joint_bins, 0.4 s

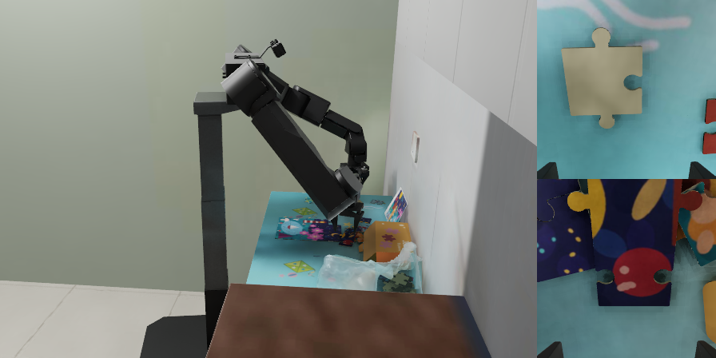R joints -39 26 83 -92 -45 -4 78, 433 -70 60, 0 -1 -100, 90 -43 0, 61. L joints 51 -41 -75 60 32 -56 -46, 549 316 64, -2 1 -100, -99 -11 2, 59. Torso joints 20. Base. Camera 55 -1615 811, 7 94 -34, 100 -8 0

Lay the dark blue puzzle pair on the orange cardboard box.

122 128 141 126 121 120 122 158 130 122 140 138 141 118 107 154 128 128 128 128
